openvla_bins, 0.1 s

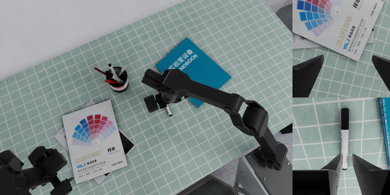R 88 19 884, 1 28 96, 93 -36 9, 20. L -296 257 751, 29 15 95, 66 68 -31, 86. Camera 908, -1 -27 -96

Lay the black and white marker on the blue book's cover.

127 128 132 128 128 129 107 128 128 128 128 128 128 254
